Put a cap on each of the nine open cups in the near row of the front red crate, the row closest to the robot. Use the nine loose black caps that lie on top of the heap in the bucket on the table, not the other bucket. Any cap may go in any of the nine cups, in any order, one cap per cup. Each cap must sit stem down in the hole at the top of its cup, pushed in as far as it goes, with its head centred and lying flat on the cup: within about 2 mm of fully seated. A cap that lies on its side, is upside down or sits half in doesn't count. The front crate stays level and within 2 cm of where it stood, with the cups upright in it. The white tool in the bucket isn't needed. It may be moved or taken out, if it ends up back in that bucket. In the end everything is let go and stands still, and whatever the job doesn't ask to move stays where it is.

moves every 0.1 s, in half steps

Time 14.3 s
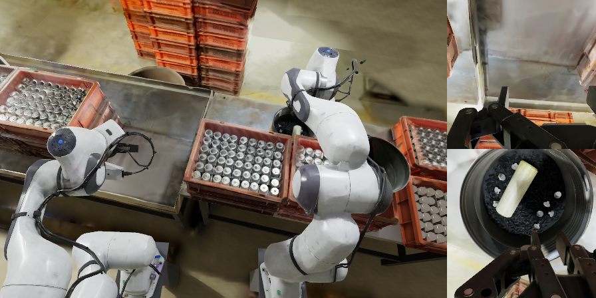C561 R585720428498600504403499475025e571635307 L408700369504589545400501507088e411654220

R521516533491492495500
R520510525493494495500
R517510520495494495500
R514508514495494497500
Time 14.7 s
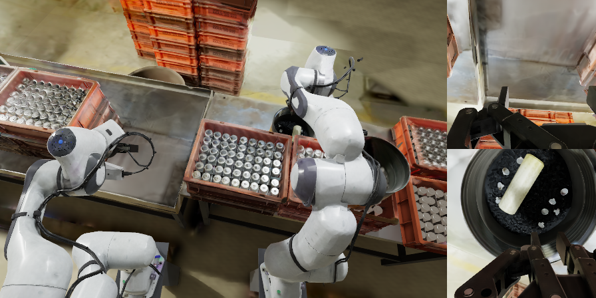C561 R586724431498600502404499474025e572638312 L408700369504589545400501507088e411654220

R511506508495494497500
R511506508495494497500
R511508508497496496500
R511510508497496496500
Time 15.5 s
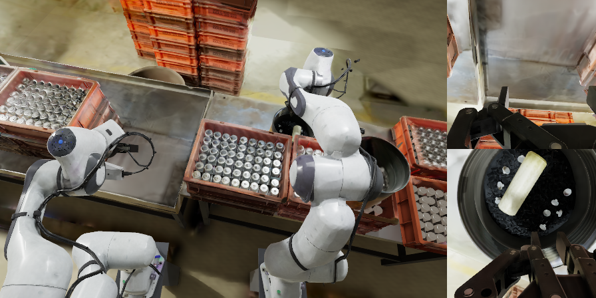C561 R586727433499600500404499473025e572640315 L408700369504589545400501507088e411654220

R511490504
R509492503
R506496501
hold
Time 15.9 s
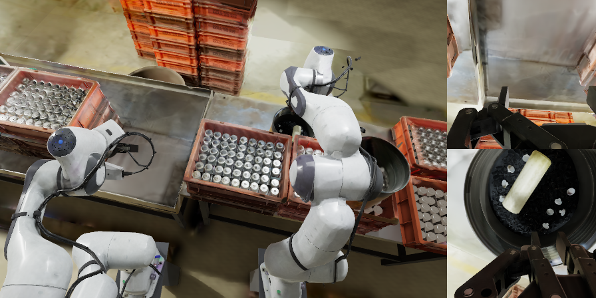C561 R587726433500600500404500471025e572640316 L408700369504589545400501507088e411654220

hold
hold
hold
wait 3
R492528499497502507500
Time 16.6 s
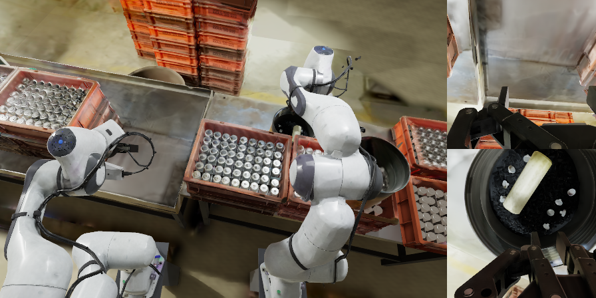C561 R587727433500600500404500471025e572640316 L408700369504589545400501507088e411654220

R484558499496502513500
R482564499496502515500
R474574502497504521500
R472572504498506525500
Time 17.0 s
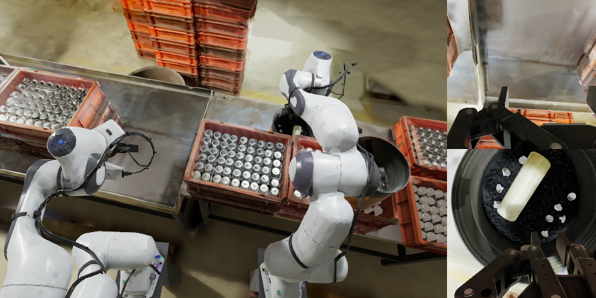C561 R586735433496600496404495472025e573643320 L408700369504589545400501507088e411654220

R470564505500506524500
R474554504500506522500
R476540504503504520500
R476530504503504516500
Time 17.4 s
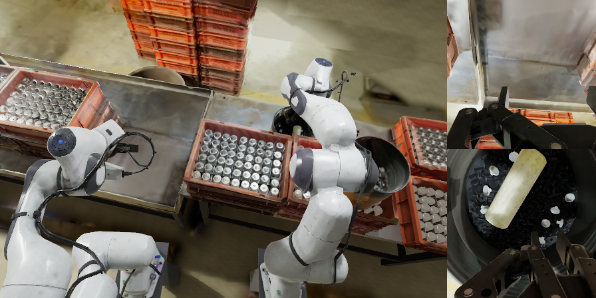C561 R585744433488599493405487473025e574645323 L408700369504589545400501507088e411654220

R477524506504504514500
R476522504504504514500
R478522503504504514500
R480522503504504512500
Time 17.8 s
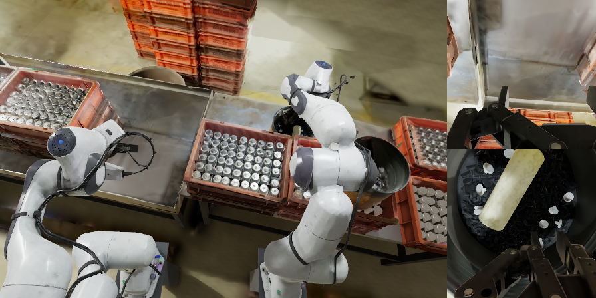C561 R584747433485599493405484474025e575647324 L408700369504589545400501507088e411654220

R482522503504506512500
R480522503504506512500
R482516503504504512500
R484510503504504510500
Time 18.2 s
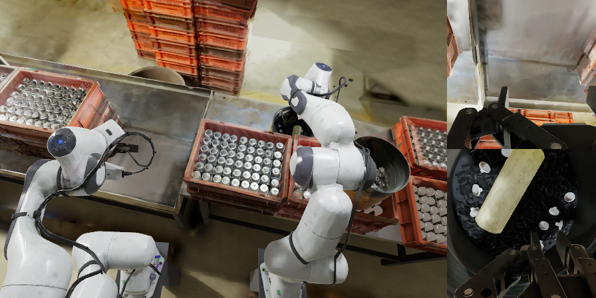C561 R583749433483598492405482474025e575647325 L408700369504589545400501507088e411654220

R484504503505504507500
R484502503505504507500
R484502503505504507500
R484502503505504507500
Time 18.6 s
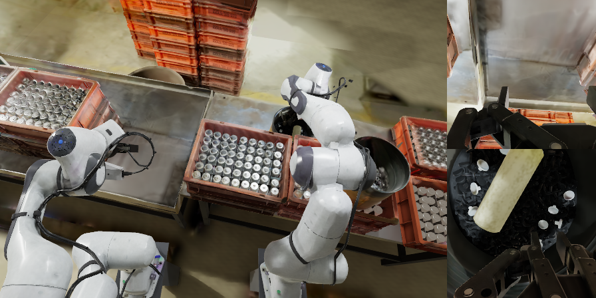C561 R582749434482598493405481475025e575648326 L408700369504589545400501507088e411654220

R490502500503504506500
R493502495
R497500494
R497498494
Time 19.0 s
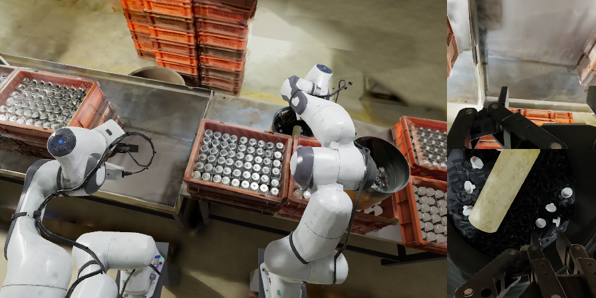C561 R581750434480598494405479476025e575648325 L408700369504589545400501507088e411654220

R497494494
R499494496
R499494496
R499494496
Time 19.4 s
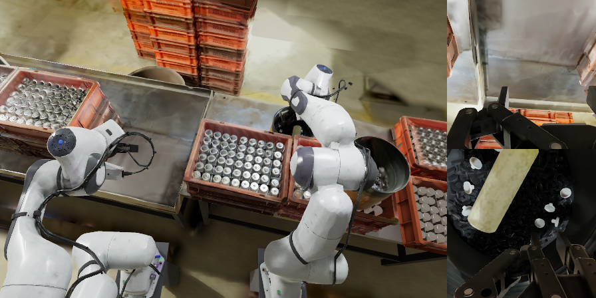C561 R581750434480598494405479476025e575647325 L408700369504589545400501507088e411654220

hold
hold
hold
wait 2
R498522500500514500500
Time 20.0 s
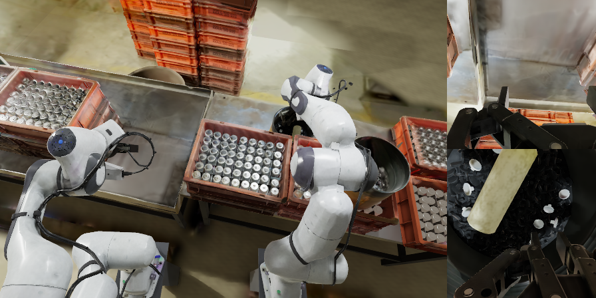C561 R581749433480598494405479476025e575647325 L408700369504589545400501507088e411654220

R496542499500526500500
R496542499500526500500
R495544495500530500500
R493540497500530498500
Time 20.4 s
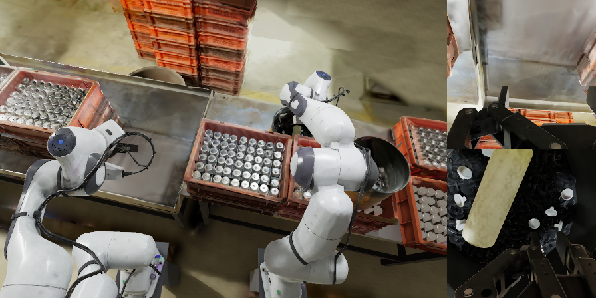C561 R580756433479598497403478487025e575647325 L408700369504589545400501507088e411654220

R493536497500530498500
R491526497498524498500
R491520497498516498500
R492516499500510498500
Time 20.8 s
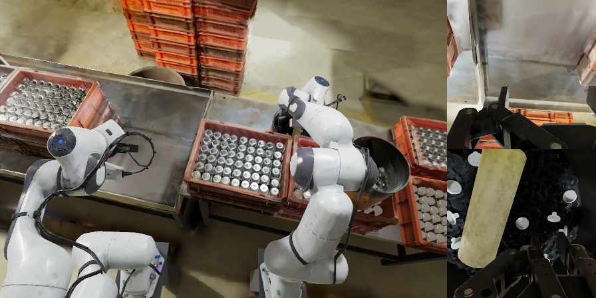C561 R580760432478598499402478495025e575647325 L408700369504589545400501507088e411654220

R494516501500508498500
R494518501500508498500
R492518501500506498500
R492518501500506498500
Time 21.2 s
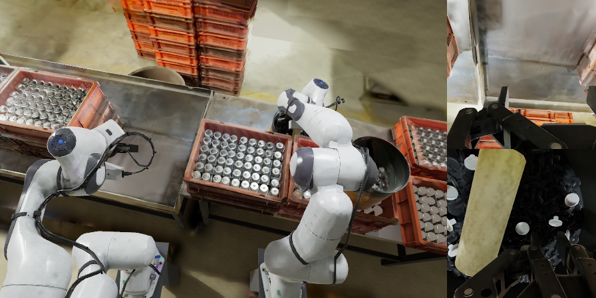C561 R579762431478598499402478496025e575647325 L408700369504589545400501507088e411654220

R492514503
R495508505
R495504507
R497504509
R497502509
